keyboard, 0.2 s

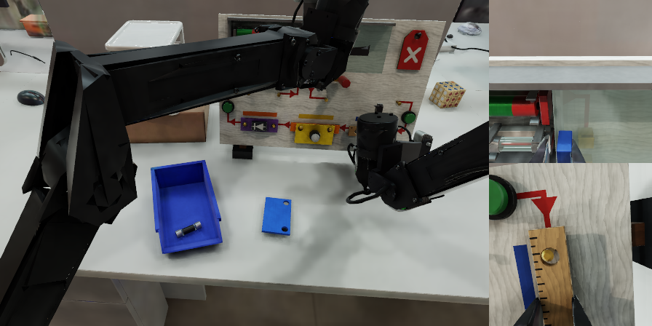R 276 391 530, 33 26 91, -1 96 -27, 21. L 121 216 561, 7 25 96, 100 -1 -7, 16. Camera 483, 1 67 74, 100 -1 0

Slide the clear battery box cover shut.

R> a1 r4 s17 x10 L> a13 w1 x15
